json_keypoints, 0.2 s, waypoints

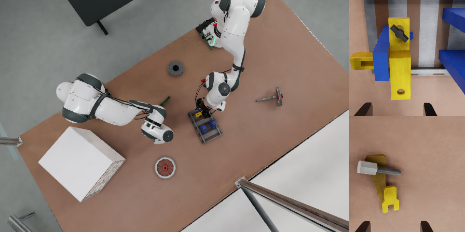R 287 -295 88, -46 -13 -88, 23 -97 3, 51. L 415 17 169, 0 -30 -95, 99 -13 4, 52. Camera 547 -258 1466, -16 9 -98, 56 83 -1
{"right": {"points": [342.9, -279.2, 193.4, 279.5, -260.8, 87.2, 295.4, -329.5, 89.2]}, "left": {"points": [415.4, 53.3, 283.8, 451.1, 12.3, 170.8, 379.4, 21.8, 167.9]}}

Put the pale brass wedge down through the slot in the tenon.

{"right": {"points": [340.3, -274.5, 196.7, 273.6, -251.9, 93.3, 287.7, -320.8, 93.1]}, "left": {"points": [415.2, 53.4, 283.9, 451.1, 12.4, 170.9, 379.0, 22.0, 168.0]}}
